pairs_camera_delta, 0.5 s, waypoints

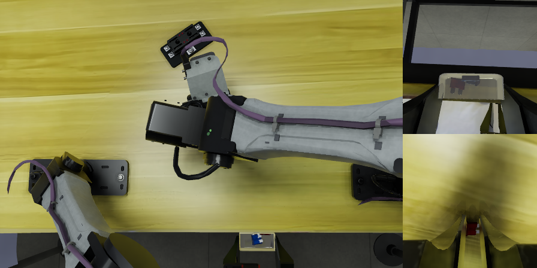R 32 -11 688, -1 -26 97, 95 -29 -7, 15. L 105 210 681, 11 -35 93, -99 3 13, 66. Camera 697, -10 -13 -99

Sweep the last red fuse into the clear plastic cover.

R: position x=+24 y=+42 z=-4 rotation rx=-1.2 ry=+1.4 rz=+1.1 grip=+1 | L: position x=+4 y=+0 z=+18 rotation rx=+0.1 ry=-1.2 rz=+0.2 grip=-40
